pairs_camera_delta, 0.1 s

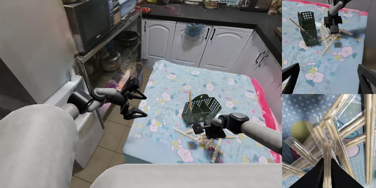R 363 229 745, 0 71 71, -9 -71 70, 10. L 13 49 578, 89 31 33, 1 72 -70, 89. Base. Camera 730, 0 -70 -71

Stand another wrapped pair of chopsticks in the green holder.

R: position x=+0 y=+0 z=-1 rotation rx=-0.1 ry=+0.0 rz=+0.0 grip=-6
